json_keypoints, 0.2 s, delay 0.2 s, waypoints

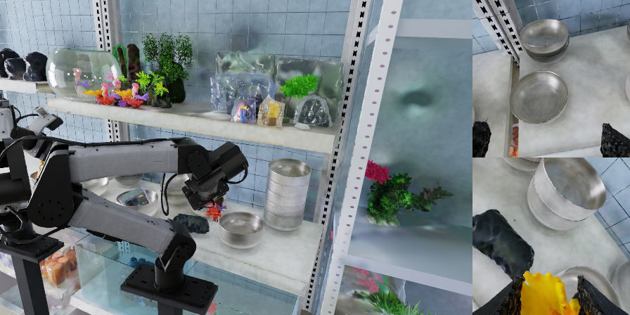R 188 -237 156, 75 30 -59, 61 -67 43, 38. L 181 261 219, 85 -12 -51, -24 -95 -19, 77. Camera -476 -515 507, 91 27 -31, 30 -95 5
{"right": {"points": [98.5, -273.4, 227.0, 170.5, -217.8, 143.4, 205.9, -256.8, 168.4]}, "left": {"points": [78.8, 275.2, 280.1, 169.7, 215.4, 210.1, 192.8, 307.5, 228.2]}}

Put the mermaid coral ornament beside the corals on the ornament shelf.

{"right": {"points": [68.8, -226.4, 298.3, 127.9, -163.6, 214.2, 142.9, -176.5, 217.6]}, "left": {"points": [105.3, 237.6, 235.8, 178.3, 161.8, 160.7, 220.4, 246.7, 177.6]}}
